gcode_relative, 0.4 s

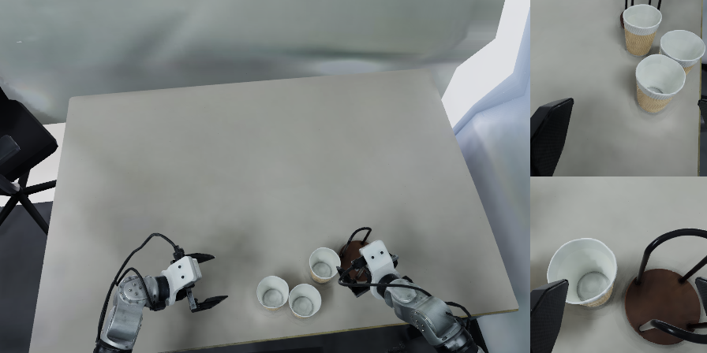R 321 -186 144, 71 33 -62, 42 -91 0, 81. L 300 112 187, 23 -84 -49, -96 -27 1, 81. Camera 71 17 1042, 47 -3 -88, -9 -100 -2

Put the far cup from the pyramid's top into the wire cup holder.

T1 G91 G1 X-6.0 Y23.6 Z-1.7 A0.8 B-1.5 C-0.5 S82.0
T2 G91 G1 X0.0 Y0.0 Z0.0 A0.0 B0.0 C0.0 S82.0
